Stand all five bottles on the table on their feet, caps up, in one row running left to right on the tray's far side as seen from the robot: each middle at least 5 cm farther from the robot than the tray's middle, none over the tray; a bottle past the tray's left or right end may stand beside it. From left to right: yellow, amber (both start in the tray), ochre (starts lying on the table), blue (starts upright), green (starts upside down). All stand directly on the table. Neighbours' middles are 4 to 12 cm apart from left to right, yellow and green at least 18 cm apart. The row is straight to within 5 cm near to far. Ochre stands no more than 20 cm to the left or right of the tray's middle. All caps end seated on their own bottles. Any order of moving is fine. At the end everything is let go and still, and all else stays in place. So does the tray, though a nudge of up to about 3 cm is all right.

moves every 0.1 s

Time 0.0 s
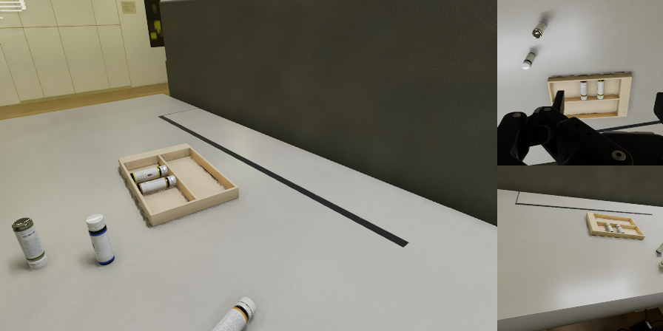C526 R401492361515598513454495589088e310412266

R504504500500500501460
R508508500499500502460
R519518501498500504460
R530526502497499505469
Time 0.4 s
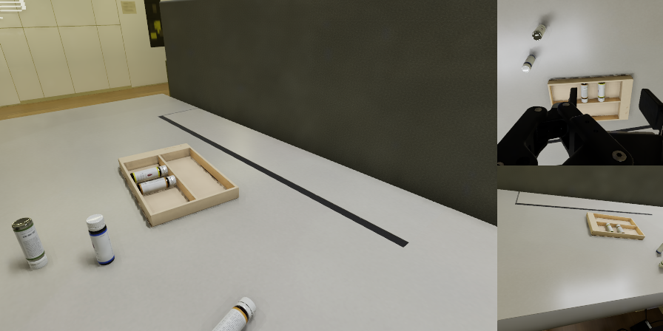C526 R402495361513598512454495589059e312410268

R531524502497499505479
R536526503496499506489
R539526504496498506500
R543528505495498507500
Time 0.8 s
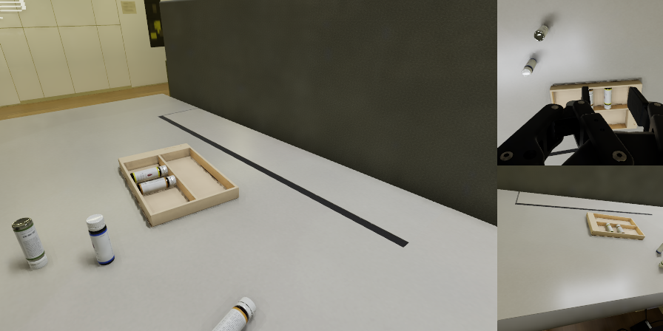C526 R409504361507599510455495589043e321405276

R537522504496498506500
R538523504495498506500
R540525504495497506500
R543528504495497507500
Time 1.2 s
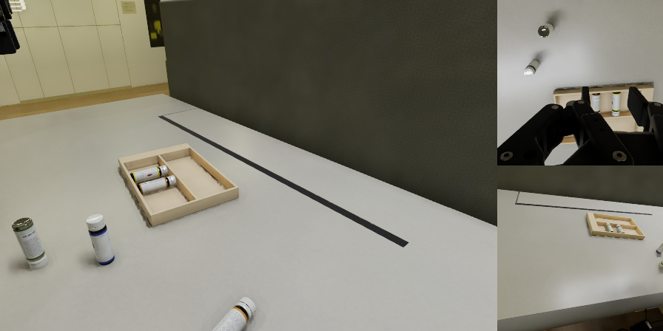C526 R418512362501600506454495589043e334402285

R538523504496498506500
R539525505496498506500
R541527505495498506500
R543530505495497507500
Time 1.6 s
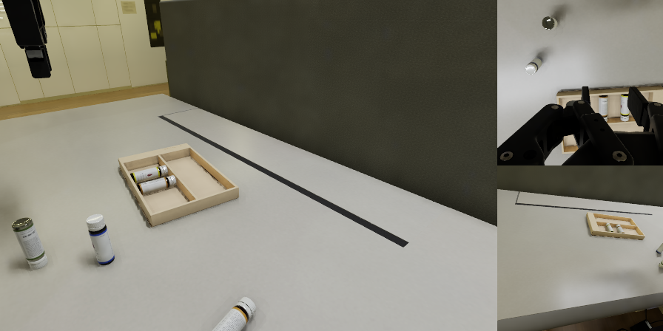C526 R427520363494600502454496589043e347402294

R536524504496497506500
R536526505495498506500
R536528507494498507500
R538530508494497508500
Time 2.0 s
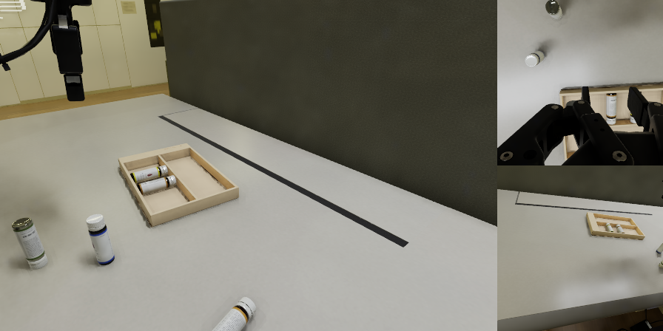C526 R435529365489599499454496589043e360405302

R538534510493497510500
R538537511493497510500
R536536512493497510500
R534537515493497510500
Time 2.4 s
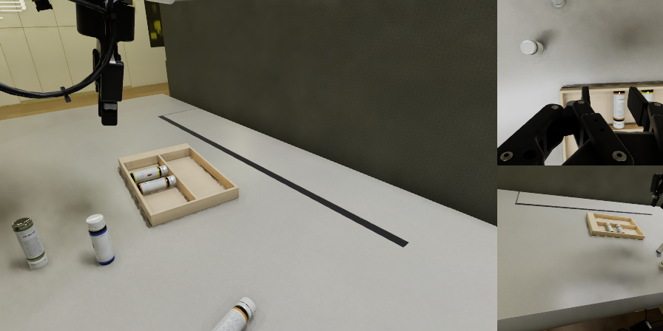C526 R443539368481598493453497588043e374412312

R532536518492497511500
R530534518493497510500
R528535521493497510500
R525536524493497510500
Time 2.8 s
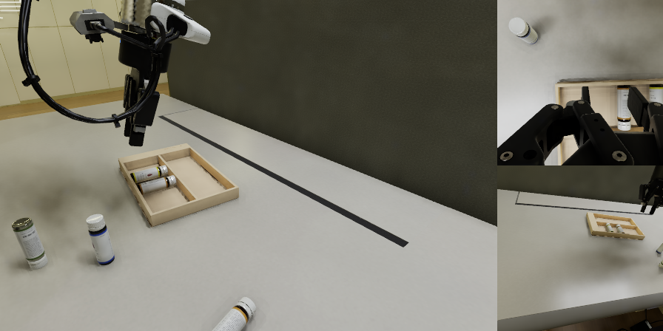C526 R449550373472595488452497588043e387423320

R522534525493497509500
R519534529492497510500
R517533530492497510500
R515528526492497509500
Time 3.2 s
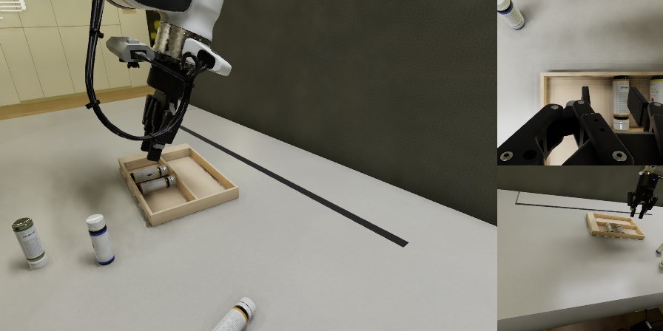C526 R452560380463591482450497587043e396437328

R514525525492498508500
R512521522492499508500
R510517520493499507500
R510513516494499505500
